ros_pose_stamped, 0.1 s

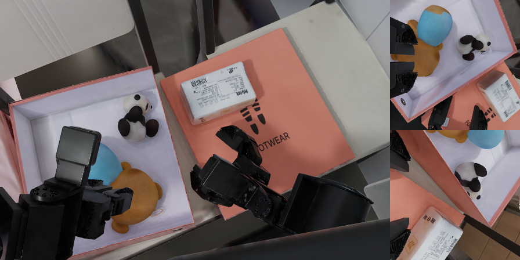R 316 -71 69, 70 19 -68, 49 -83 27, 70. L 298 117 188, 20 -30 -93, -64 -76 10, 11. Camera 162 24 992, 21 -10 -97, -41 -91 0
right_pose: {position: {x: 0.3162, y: -0.0708, z: 0.0686}, orientation: {x: 0.871, y: 0.289, z: 0.398, w: 0.021}}
right_gripper: {position: 0.0699}
left_pose: {position: {x: 0.2978, y: 0.1174, z: 0.1879}, orientation: {x: 0.927, y: -0.329, z: 0.146, w: 0.108}}
left_gripper: {position: 0.0106}

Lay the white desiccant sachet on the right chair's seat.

right_pose: {position: {x: 0.3159, y: -0.0678, z: 0.0567}, orientation: {x: 0.870, y: 0.287, z: 0.400, w: 0.028}}
right_gripper: {position: 0.0698}
left_pose: {position: {x: 0.2975, y: 0.1176, z: 0.1877}, orientation: {x: 0.927, y: -0.330, z: 0.145, w: 0.108}}
left_gripper: {position: 0.0097}
